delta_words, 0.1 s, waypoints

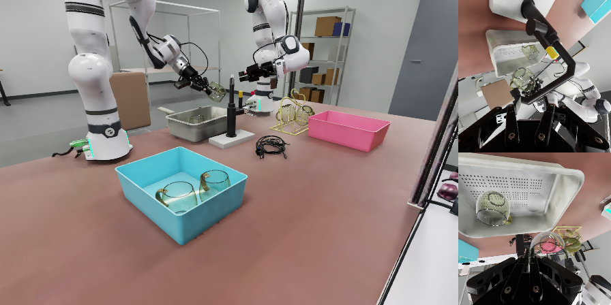R -105 209 1261, 73 61 -31, 50 -16 85, 8. L 63 133 1274, -96 27 -1, -13 -52 -84, 54. Camera 429, 0 40 91, 100 -1 0

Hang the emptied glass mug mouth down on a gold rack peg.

R left 2 up 17 away 15 tipaway 1 cw 5 tipright 17 close 7 L left 25 up 28 away 42 tipnear 16 cw 9 tipright 5 close 8
